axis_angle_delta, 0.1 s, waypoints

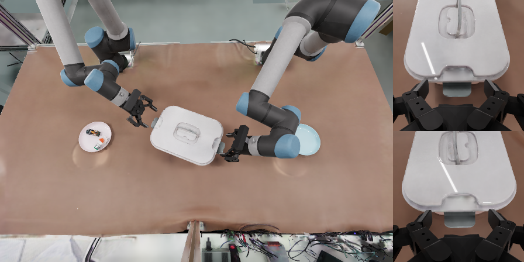R 481 -202 185, 24 58 -77, 92 -39 0, 85. L 627 144 201, -24 -58 -78, -92 39 -1, 85. Camera 822 27 940, -34 -1 -94, 2 100 -2

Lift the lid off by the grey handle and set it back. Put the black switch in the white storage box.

right position: 0.0 0.0 -0.2; rotation: -0.49 -0.87 0.12 0.3; gripper: 8.5
left position: -2.1 -6.9 1.1; rotation: 0.99 -0.15 -0.02 5.1; gripper: 8.5
